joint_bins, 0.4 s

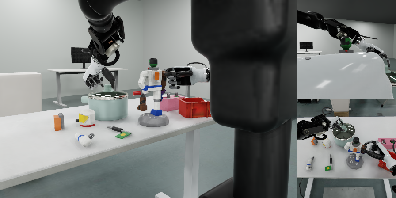R joints 23 -34 23 104 -56 -39 11, 377 -68 189, 22 92 34, 97 -24 0, 25, tips -67 133 179, -67 174 195, -65 125 142, -84 131 131, -103 137 119. L joints -83 10 12 -49 32 11 22, 589 52 132, 17 -75 -64, 97 23 0, 57, tips 37 102 195, 39 190 209, 45 124 155, 66 127 146, 87 134 139. Camera -271 556 254, 75 -64 -18, -65 -76 0

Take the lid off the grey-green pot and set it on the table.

128 128 128 128 128 128 128 0 128 128 128 128 128 128 128 128 128 128 128 128 128 128 128 128 128 128 129 128 128 128 0 128 135 128 130 116 129 128 128 128 128 128 128 128 128 128
